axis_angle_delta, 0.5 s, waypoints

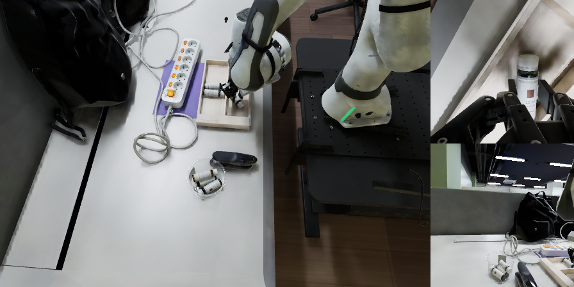R 356 -38 29, 4 2 -100, 83 55 4, 30. Camera 383 585 875, 4 -45 -89, -100 -7 -1

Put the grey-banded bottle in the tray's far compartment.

position: 0.1 0.0 -0.4; rotation: -0.66 0.12 0.74 0.1; gripper: 2.7
